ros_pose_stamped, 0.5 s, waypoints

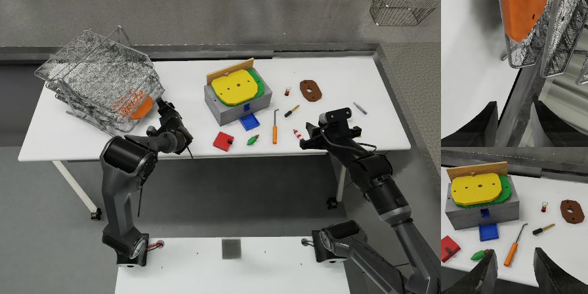R 261 -228 285, 85 20 -48, 23 -97 1, 32. L 456 213 113, 87 29 -40, 27 39 88, 31. Camera -141 47 895, 49 -2 -87, -3 -100 1
right_pose: {position: {x: 0.2606, y: -0.2283, z: 0.2849}, orientation: {x: -0.855, y: -0.105, z: -0.505, w: 0.055}}
right_gripper: {position: 0.0319}
left_pose: {position: {x: 0.4557, y: 0.2134, z: 0.1131}, orientation: {x: 0.384, y: 0.742, z: 0.395, w: 0.382}}
left_gripper: {position: 0.0313}

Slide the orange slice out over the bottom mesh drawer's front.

right_pose: {position: {x: 0.2606, y: -0.2284, z: 0.2850}, orientation: {x: -0.855, y: -0.105, z: -0.505, w: 0.055}}
right_gripper: {position: 0.0325}
left_pose: {position: {x: 0.4653, y: 0.2532, z: 0.0784}, orientation: {x: 0.352, y: 0.780, z: 0.389, w: 0.343}}
left_gripper: {position: 0.0325}
